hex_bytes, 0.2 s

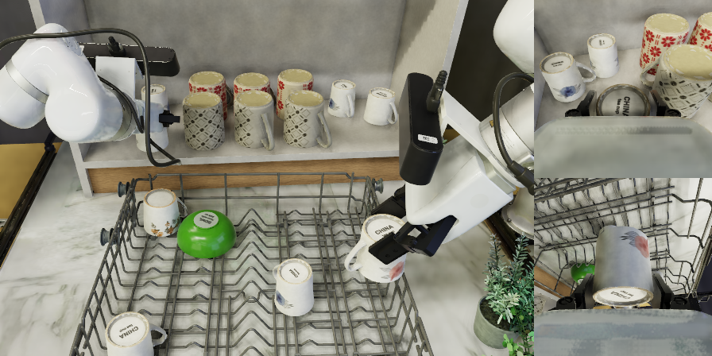R 149 394 418, -57 81 14, -22 1 -98, 58. L -218 430 772, 8 50 86, 100 0 -10, 58. Camera 601, 1 59 80, 100 -1 0

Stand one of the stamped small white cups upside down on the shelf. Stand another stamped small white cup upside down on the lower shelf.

8008008008008008008CE8038007F480F7F67F48B7
